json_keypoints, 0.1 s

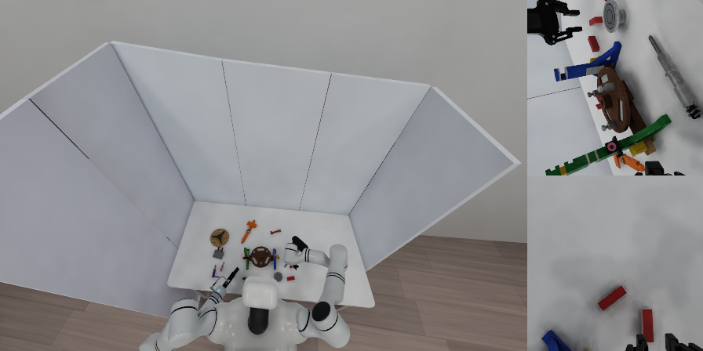R 303 -181 65, 12 -12 -99, -72 -70 0, 27. L 268 143 73, 81 -45 -39, -21 39 -89, 0. Camera -51 -41 1334, 63 2 -77, 2 -100 -2
{"right": {"points": [288.5, -166.6, 183.4, 319.8, -164.3, 65.2, 285.8, -197.3, 65.0]}, "left": {"points": [171.2, 196.3, 119.6, 265.9, 146.8, 64.0, 270.2, 139.0, 81.9]}}

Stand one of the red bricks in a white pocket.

{"right": {"points": [290.1, -167.2, 180.4, 320.4, -165.3, 62.0, 286.6, -197.3, 62.0]}, "left": {"points": [171.3, 196.4, 119.7, 265.9, 146.9, 64.0, 270.1, 138.9, 81.9]}}
